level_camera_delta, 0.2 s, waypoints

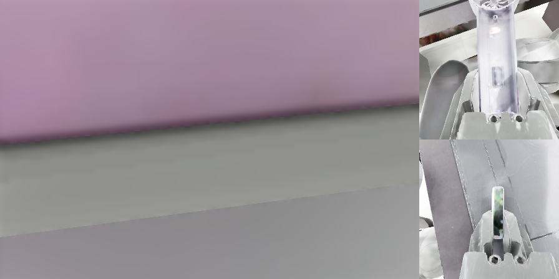R 50 367 475, 71 70 -7, -9 -1 -100, 10. L 113 370 672, -12 53 -84, -99 2 15, 38. Camera 394, 0 54 84, 100 0 0

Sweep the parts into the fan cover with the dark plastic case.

R498503500500500500526 L503501490502499500462
